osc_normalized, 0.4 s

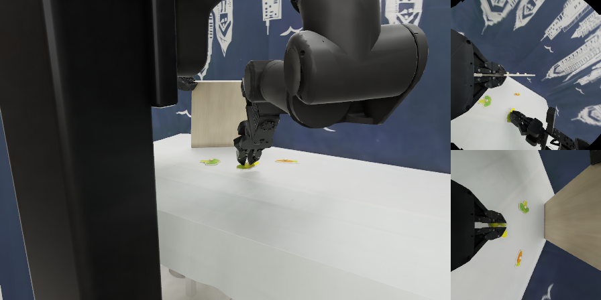R 252 -49 46, 55 47 -69, 65 -76 1, 12. L 254 141 237, 77 -53 -35, -62 -53 -57, 6. Camera -516 -463 321, 81 52 -28, 54 -84 1

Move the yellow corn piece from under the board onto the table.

[-0.292, -0.164, 0.002, 0.010, -0.002, -0.230, 1.00, 0.000, 0.000, 0.000, 0.000, 0.000, 0.000, 1.00]
